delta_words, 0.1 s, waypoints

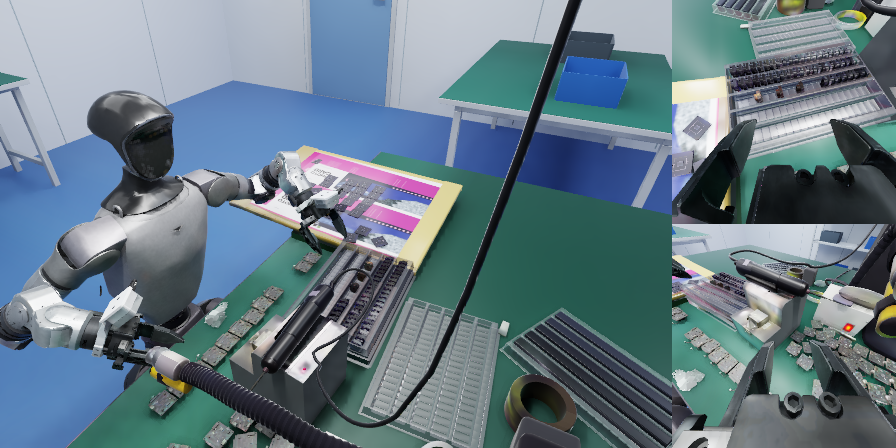R -263 551 439, 91 40 6, 9 -7 -99, 39. L -10 591 782, 52 69 -50, -67 -3 -74, 81. Camera 729, 0 57 82, 100 0 0

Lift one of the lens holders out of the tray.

R right 20 up 5 away 29 tipnear 2 ccw 5 tipright 4 close 1 L right 16 down 3 near 26 tipnear 1
